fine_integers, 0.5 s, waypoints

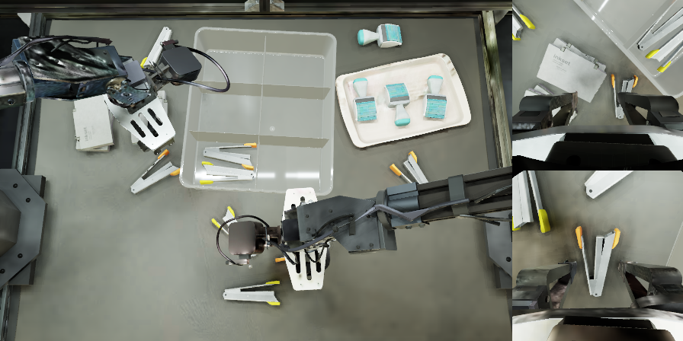R -26 -68 12, 0 0 -100, 100 6 0, 52. L 155 195 82, 1 0 -100, -76 -64 -1, 51. Camera -120 -1 850, 26 2 -97, 1 -100 -1
-2596,-6825,1232,21454,22884,21,5222,15527,19542,8200,-28414,13215,-109,5121

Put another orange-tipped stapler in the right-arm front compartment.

-2648,-6814,1222,21546,22806,30,0,15552,19517,8247,-28432,13218,-145,5194
